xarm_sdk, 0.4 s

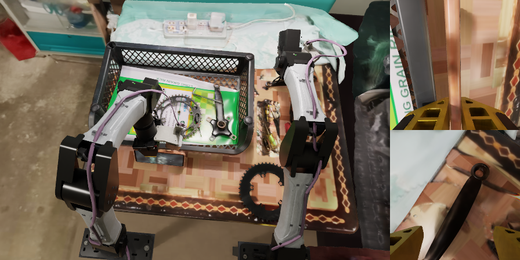R 588 -295 78, 42 -45 -79, -73 -68 1, 66. L 275 154 70, -28 -13 -95, -96 1 29, 9. Camera 27 19 868, 38 1 -92, 8 -100 2
right.set_servo_cartesian([588.3, -294.7, 77.7, 179.6, -38.0, -46.7])
right.set_gripper_position(592)
left.set_servo_cartesian([275.2, 153.5, 70.3, 163.3, -7.3, -88.5])
left.set_gripper_position(79)

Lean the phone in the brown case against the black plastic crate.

right.set_servo_cartesian([587.4, -296.6, 75.4, 179.1, -38.1, -46.8])
right.set_gripper_position(581)
left.set_servo_cartesian([278.1, 153.9, 67.4, 163.7, -7.1, -88.5])
left.set_gripper_position(185)
